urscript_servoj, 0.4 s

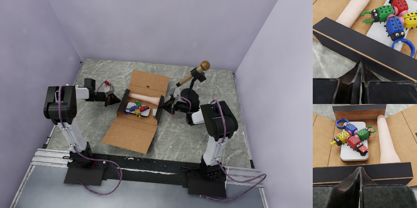R joints 18 109 36 59 -59 -10, 329 -50 92, 22 97 -12, 97 -22 -1, 0. L joints 6 109 54 -15 68 63, 368 209 49, 28 -90 -34, -95 -31 3, 0. Camera -173 -46 924, 53 2 -85, 8 -100 2
servoj([0.3112, 1.9039, 0.6367, 1.0238, -1.0278, -0.1757]) # right
rq_move(255) # right
servoj([0.1127, 1.9032, 0.9483, -0.2539, 1.1876, 1.1069]) # left
rq_move(255) # left

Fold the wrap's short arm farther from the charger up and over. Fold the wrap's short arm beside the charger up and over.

servoj([0.3397, 1.9893, 0.6505, 1.1086, -0.9875, -0.1501]) # right
servoj([0.1103, 1.9042, 0.9664, -0.2606, 1.2142, 1.1219]) # left
